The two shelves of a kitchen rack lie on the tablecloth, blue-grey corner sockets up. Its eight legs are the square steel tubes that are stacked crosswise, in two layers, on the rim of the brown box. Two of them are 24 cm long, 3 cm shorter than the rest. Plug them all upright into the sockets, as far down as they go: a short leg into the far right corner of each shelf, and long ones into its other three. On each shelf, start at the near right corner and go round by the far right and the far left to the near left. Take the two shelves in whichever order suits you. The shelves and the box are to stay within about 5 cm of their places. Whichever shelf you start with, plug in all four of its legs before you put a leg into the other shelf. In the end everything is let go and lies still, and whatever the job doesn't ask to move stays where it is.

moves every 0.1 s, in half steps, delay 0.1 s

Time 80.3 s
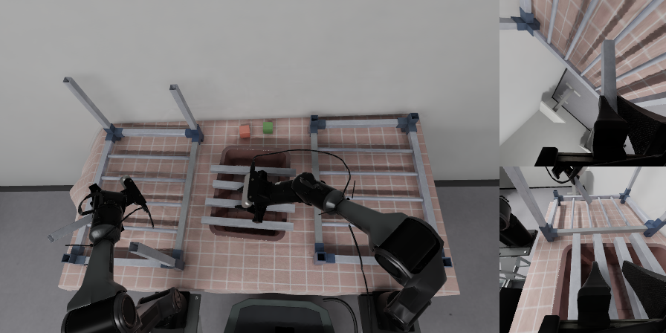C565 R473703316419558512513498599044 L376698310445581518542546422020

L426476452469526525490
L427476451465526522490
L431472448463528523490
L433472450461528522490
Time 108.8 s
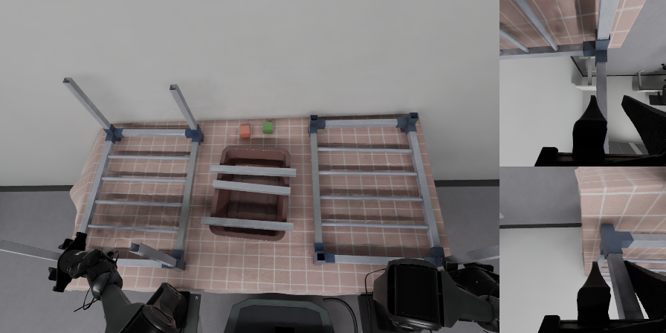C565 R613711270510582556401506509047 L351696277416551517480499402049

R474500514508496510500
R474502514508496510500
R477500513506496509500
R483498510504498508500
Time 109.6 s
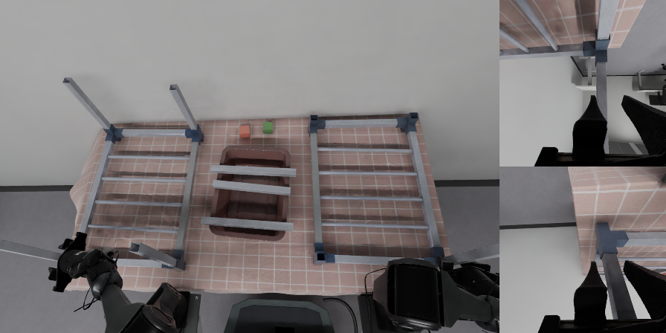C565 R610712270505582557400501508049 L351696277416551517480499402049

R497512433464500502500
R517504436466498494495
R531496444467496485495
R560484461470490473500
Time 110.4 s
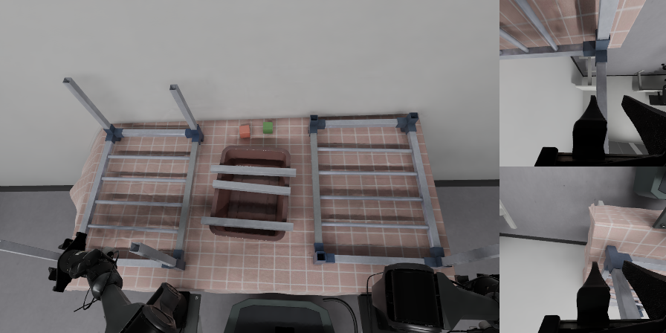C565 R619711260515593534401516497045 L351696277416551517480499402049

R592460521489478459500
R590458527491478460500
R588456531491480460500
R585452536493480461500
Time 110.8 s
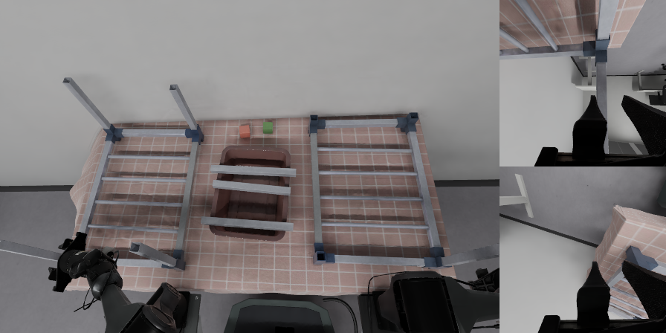C565 R632705264527591533407533485045 L351696277416551517480499402049

R581448541494480459500
R575446546495480461500
R572444551497480462500
R563442557499482463500
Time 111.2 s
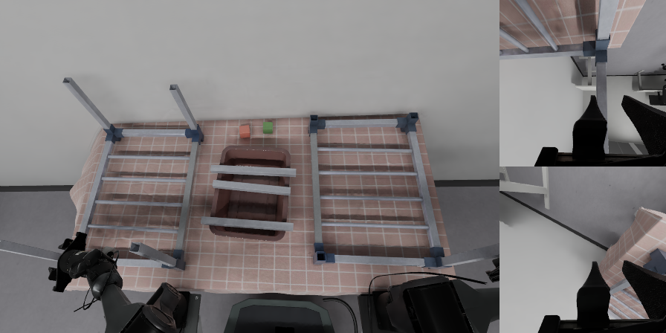C565 R642699271539585535416549474045 L351696277416551517480499402049

R556442564501482467500
R541444571505482472500
R530446576507482476500
R515454581511484481500
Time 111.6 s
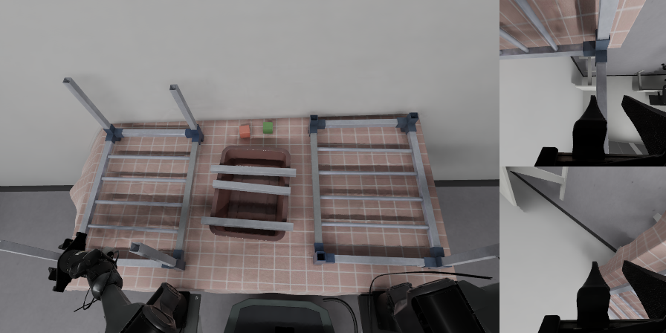C565 R648692282546579540427560466045 L351696277416551517480499402049

R504458583512486486500
R492462584514486493500
R484464584515486496500
R475468580516486498500
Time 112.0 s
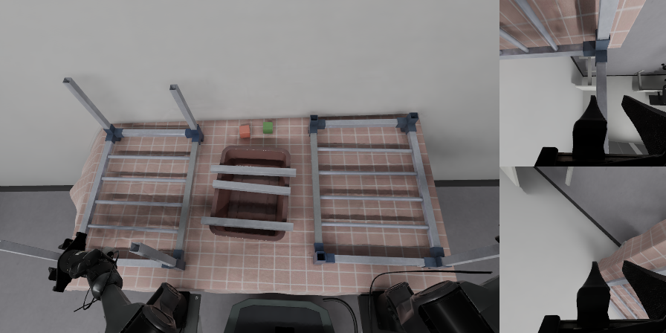C565 R646687295544575549433564463045 L351696277416551517480499402049

R469472578518488502500
R461474575515488506500
R457476575516488508500
R450478570515488510500
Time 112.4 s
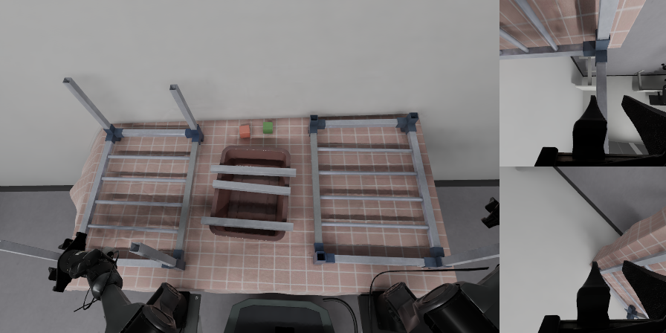C565 R639685307536573558433564462045 L351696277416551517480499402049

R445480567514486512500
R440482563513486513500
R438482562513486513500
R434482559512486515500
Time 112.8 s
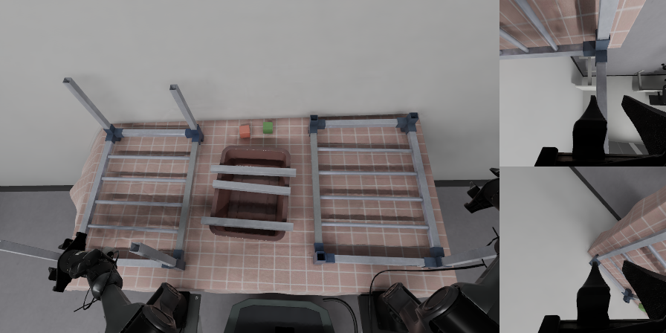C565 R629684317525572565431560460045 L351696277416551517480499402049

R433482556512486515500
R431482552509486516500
R429482551509486516500
R425480546509486516500
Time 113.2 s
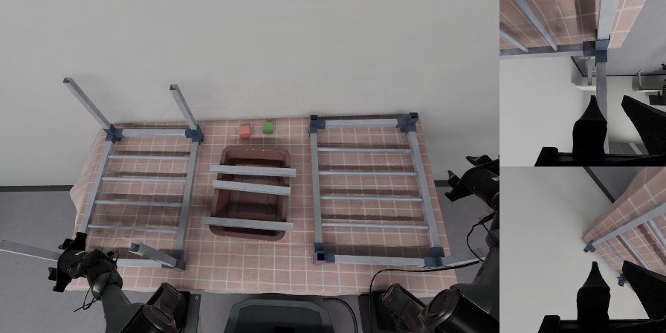C565 R617683325512571570428555457045 L351696277416551517480499402049

R425480543508486517500
R423482539508486517500
R421482538507484519500
R420482535505484518500
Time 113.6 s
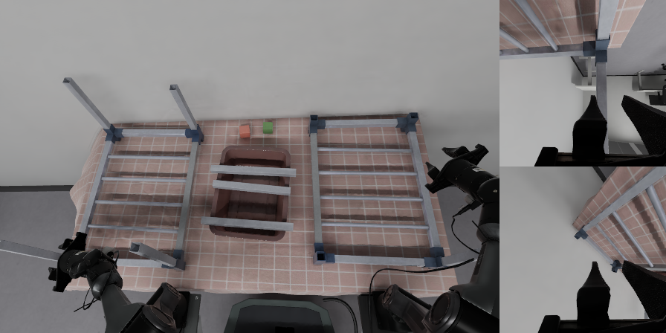C565 R603681331498569572427548452045 L351696277416551517480499402049

R418482532504484519500
R418482529502486518500
R415482525502486518500
R415484522502484518500
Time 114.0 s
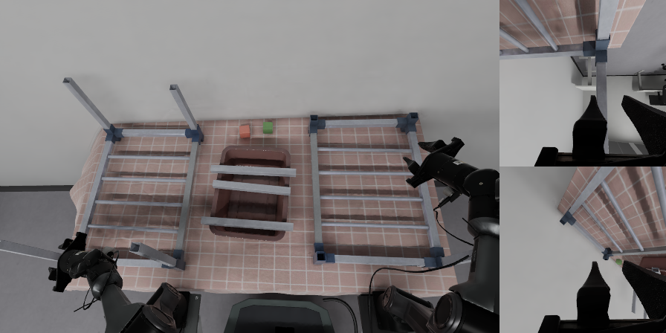C565 R589680335483568571427540444045 L351696277416551517480499402049

R413484518500484517500
R414486517500482517500
R412488515499482516500
R412490513497482515500
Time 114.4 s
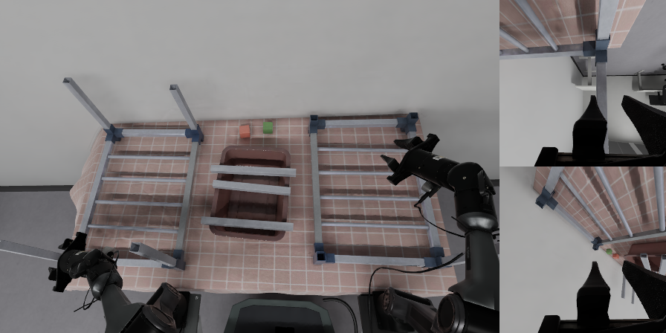C565 R575680337469567568429532437045 L351696277416551517480499402049

R413490511497482515500
R414496509495482514500
R413500507494480513500
R413502507493480510500
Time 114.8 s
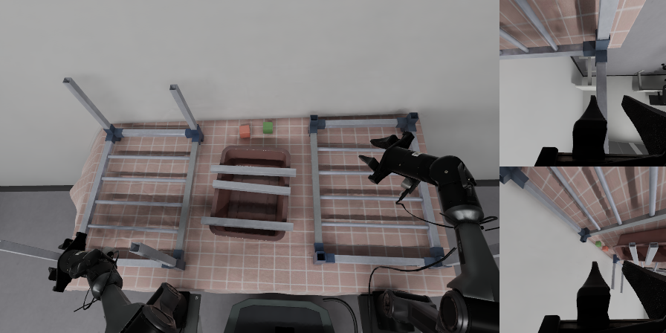C565 R560680338456566561435524428045 L351696277416551517480499402049

R413508504493478507500
R414512502492478504500
R417514502492478504500
R417518497492478502500
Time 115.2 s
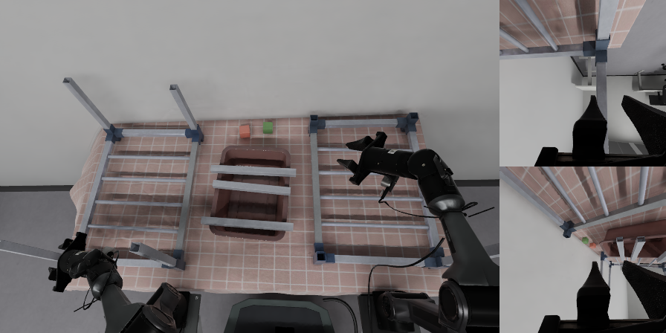C565 R546683337446567551444517419045 L351696277416551517480499402049

R417520494493478500500
R420522494493478500500
R421524492492478497500
R423526489492478497500
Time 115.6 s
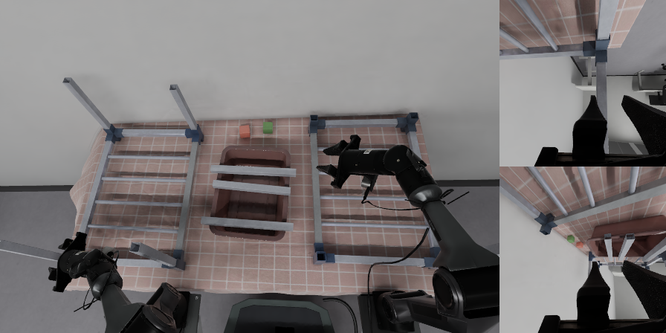C565 R532688335440570539455511411045 L351696277416551517480499402049

R422528486493478496500
R425528483493478496500
R424528480495478494500
R450516488498486496500
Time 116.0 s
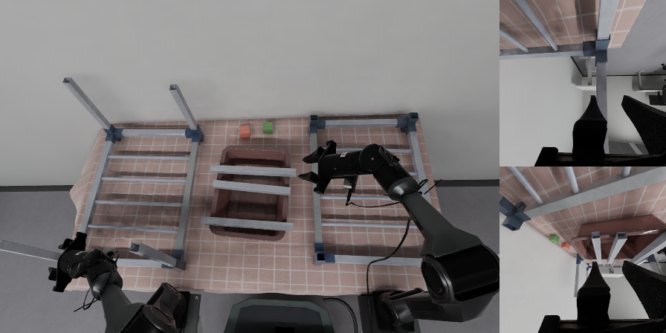C565 R519694332436572526467506406045 L351696277416551517480499402049

R457514488499486497500
R459514489499488497500
R456514490499488497500
R467508492501490498500
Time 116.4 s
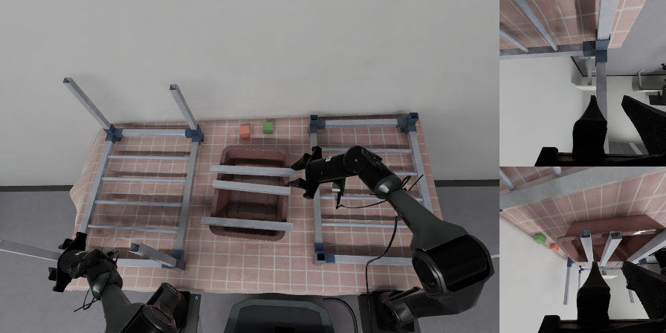C565 R512697329435574518475502403045 L351696277416551517480499402049

R473506496502492497500
R477504499502494497500
R476504496502494497500
R479504498503494499500
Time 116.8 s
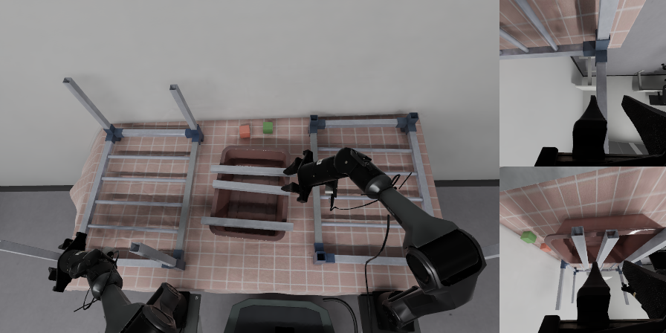C565 R507700326435575514480501402045 L351696277416551517480499402049

R481502499503494499500
R483502500503496499500
R480500501503496499500
R481500499503496499500
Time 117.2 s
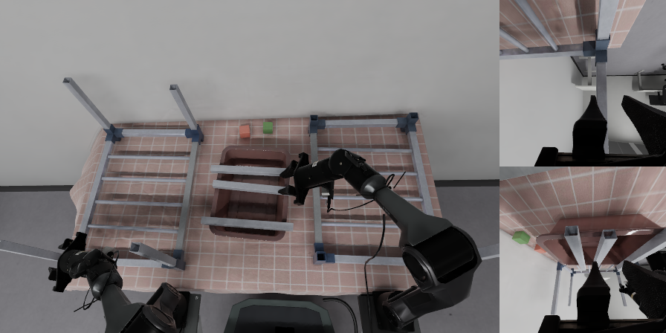C565 R505701325436576511483500402045 L351696277416551517480499402049

R485496504
R489494505
R493494507
R496494507
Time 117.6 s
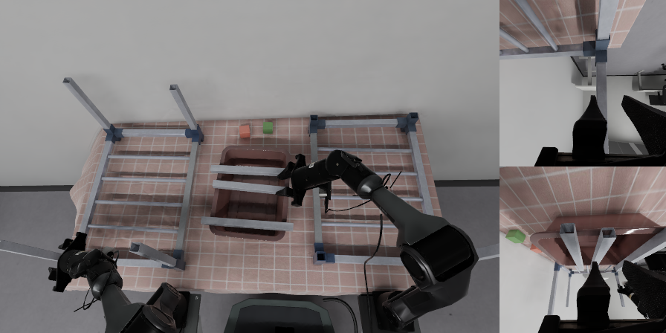C565 R503702324436576510484499401045 L351696277416551517480499402049

R494494508
R494494508
R497494508
R499498504
hold
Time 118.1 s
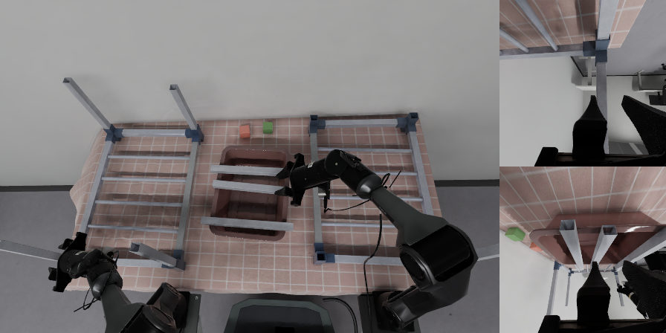C565 R503701324435576510485500401045 L351696277416551517480499402049

hold
R489522509502500497500
R477546513502502494500
R464562514
R456564511
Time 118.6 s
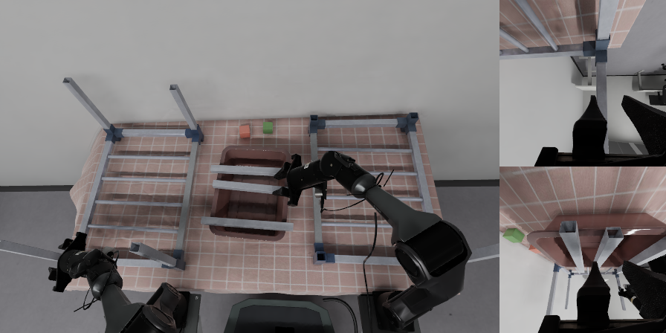C565 R500706325437577511485501401045 L351696277416551517480499402049

R462548510
R468530508
R483512508
R492502504
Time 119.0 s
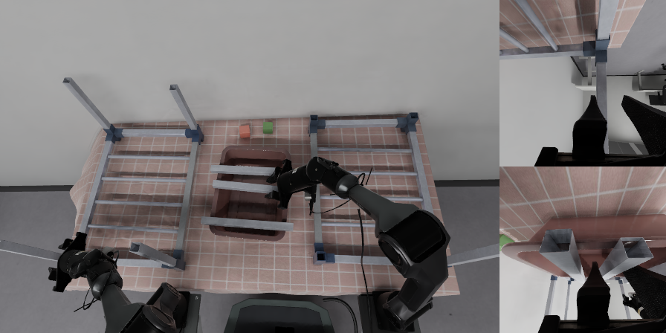C565 R495714326439578511484501401045 L351696277416551517480499402049

R496498502501500503460
R497498501501498503460
R497498501501498503470
R499498502501500503481
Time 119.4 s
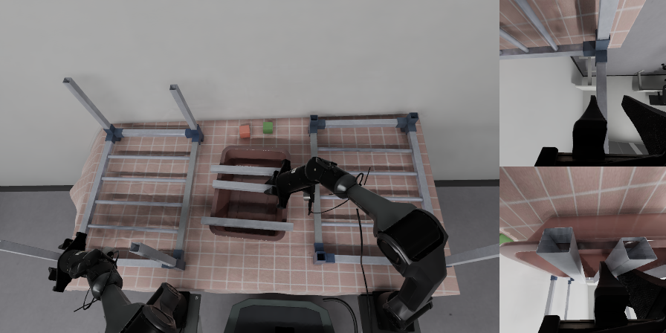C565 R494714327438578511484501401020 L351696277416551517480499402049

R499498502499500502481
R500498500500500500481
hold
hold
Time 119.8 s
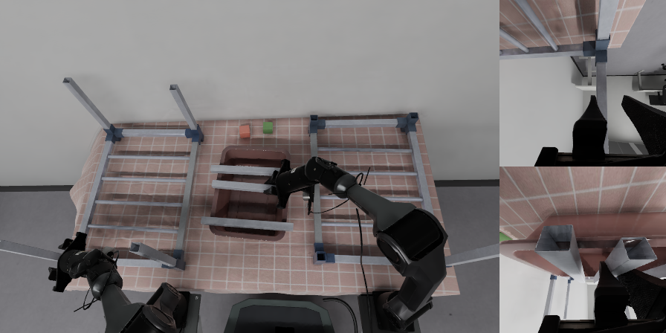C565 R494714327438577511485501401020 L351696277416551517480499402049

R516480498
R531462494
R539450493
R544444491
R544448489
R545452487
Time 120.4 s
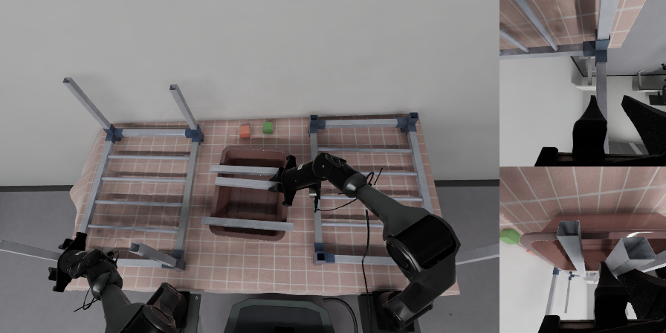C565 R498707327437577511485502401020 L351696277416551517480499402049

R549456492504498498490
R552460499509498494490
R559464513524494490490
R564466527535490485490
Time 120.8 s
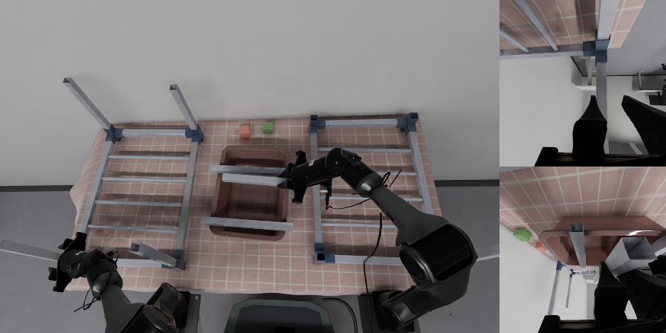C565 R505701327438577513485505401020 L351696277416551517480499402049

R566470535541486482490
R565474539544486481490
R562474540545486480490
R562470540546484478490
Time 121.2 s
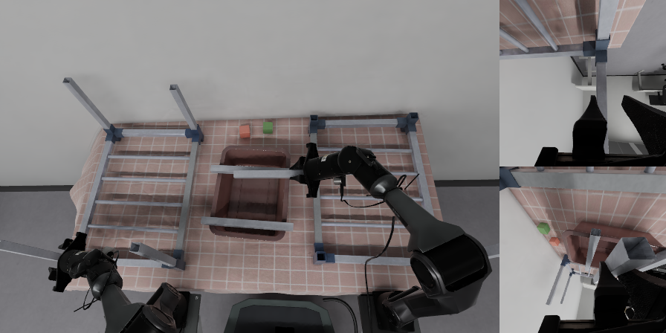C565 R514697332443579524494525403020 L351696277416551517480499402049

R562468537547484477490
R563464535547484477490
R565464537546484475490
R567462536545486473490
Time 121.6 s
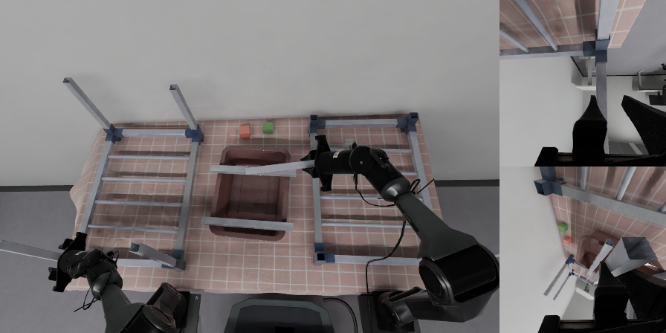C565 R523693337449578537507547412020 L351696277416551517480499402049

R573462538545486470490
R580462539543488469490
R584462540541488468490
R587464540540490469490
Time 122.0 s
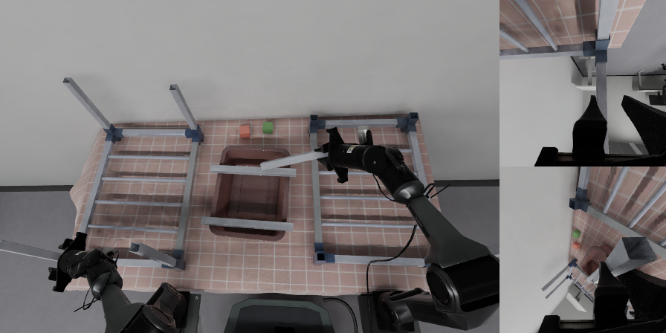C565 R534688343457575550522562425020 L351696277416551517480499402049

R586464537539490468490
R587464535538490465490
R587462532537490463490
R586462530536490461490
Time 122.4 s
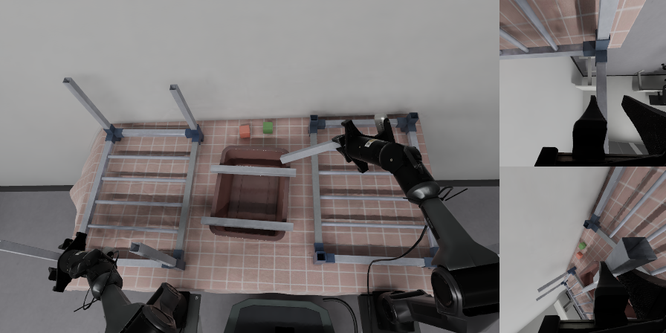C565 R547685349465571560537570439020 L351696277416551517480499402049

R587460528535490459490
R587460528534488458490
R589462526530488455490
R589462526529490454490
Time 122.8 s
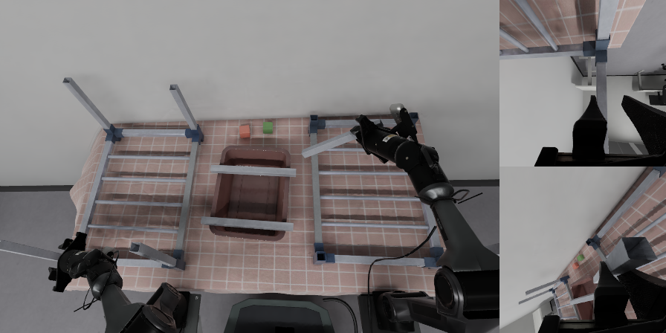C565 R560681353475568569555569453020 L351696277416551517480499402049

R589460529528492456490
R591458530526494455490
R592462531524494454490
R593466534520494453490
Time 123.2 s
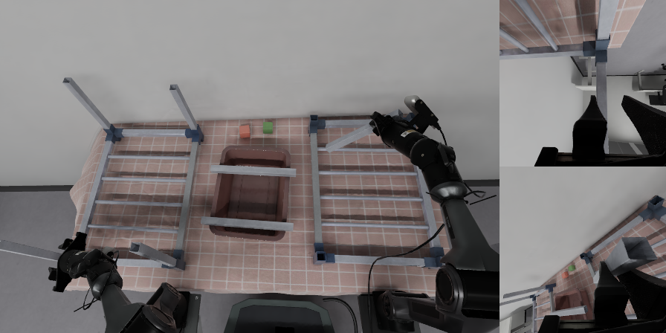C565 R573677357485563576572560464020 L351696277416551517480499402049

R591470537518492452490
R588468541518490449490
R582466543518490449490
R578462546516488448490
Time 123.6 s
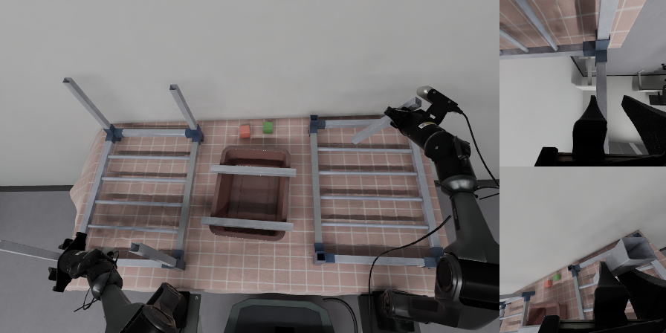C565 R586674363495560580586543473020 L351696277416551517480499402049

R574458548516488448490
R576456549514490447490
R576454549514490447490
R578452548513492446490
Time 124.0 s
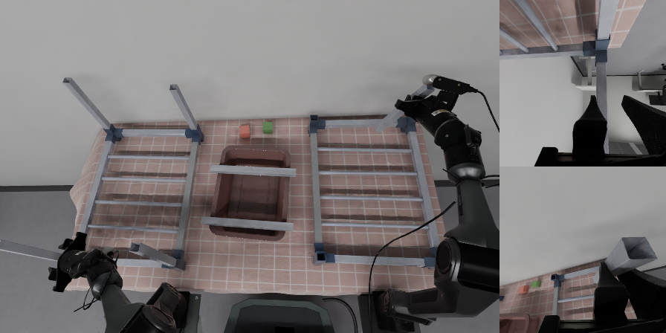C565 R596670371504554584596521482020 L351696277416551517480499402049

R581454545513492446490
R578456541512494447490
R559464528507496461490
R554476524507496464490
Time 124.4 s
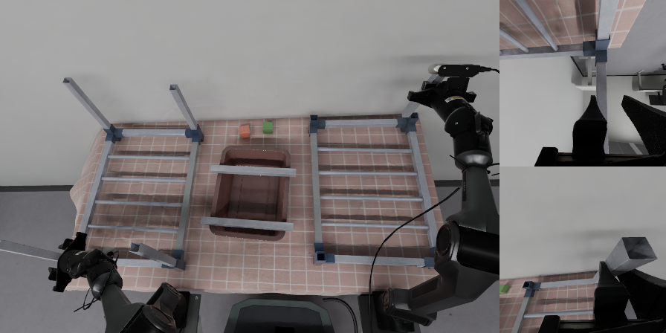C565 R607665378512549586599497488020 L351696277416551517480499402049

R549484524507496464490
R544490520508496467490
R528496512507500478490
R514498505508502488490
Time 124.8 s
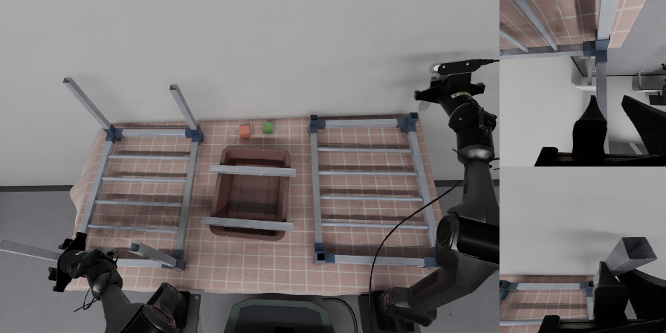C565 R613666381516546587598480492020 L351696277416551517480499402049

R507502500506502495490
R501506498505502496490
R501500498505500496490
R501498498505502496490
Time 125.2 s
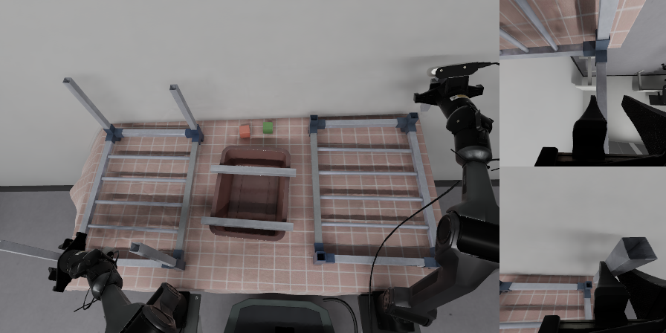C565 R613669381517545588597479492020 L351696277416551517480499402049

R499498497505502496490
R499500497505502496490
R502496497507502497490
R501488498507502497490
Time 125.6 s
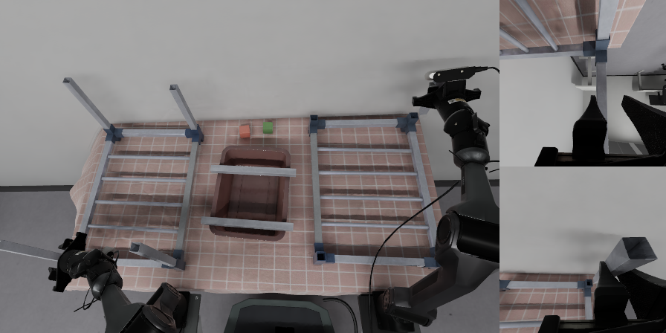C565 R614672381518546587597479492020 L351696277416551517480499402049

R501482498508502496490
R503480499506502495490
R503480499506502495490
R501478498505502496490
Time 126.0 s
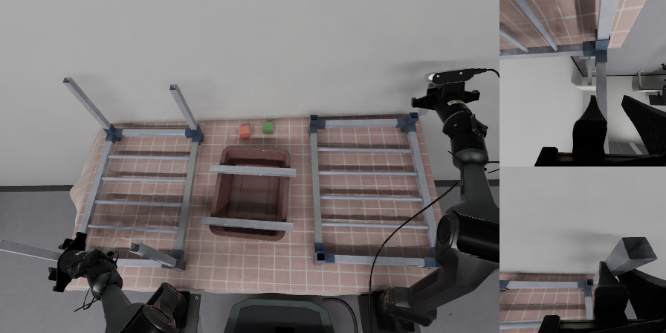C565 R614672381518545587597479491020 L351696277416551517480499402049

R501480498505500496490
R501484498
R501488498
R500494500
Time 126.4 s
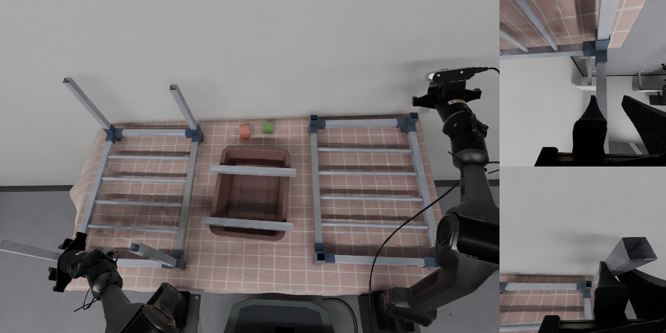C565 R614670381519543588597477491020 L351696277416551517480499402049

hold
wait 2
R496506499
R488512499501500503490
R484518499501498503490
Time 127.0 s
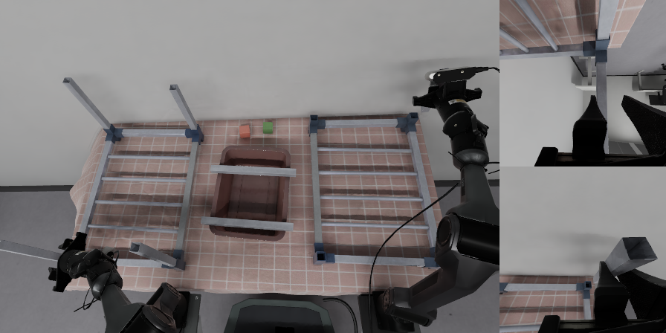C565 R614670381519543588597477490020 L351696277416551517480499402049

R481520499
R481522497
R483524493
R487528494
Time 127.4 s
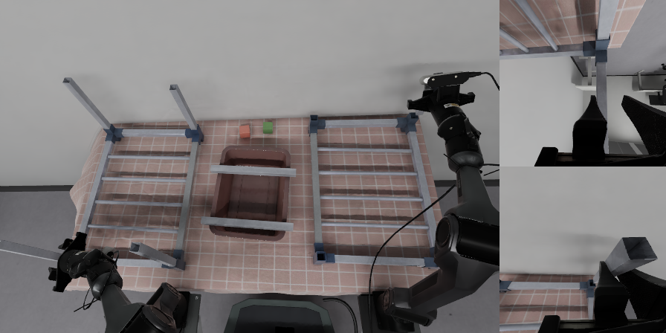C565 R611674380518543589597478491020 L351696277416551517480499402049

R492532497
R494528498
R494528498
R490526493
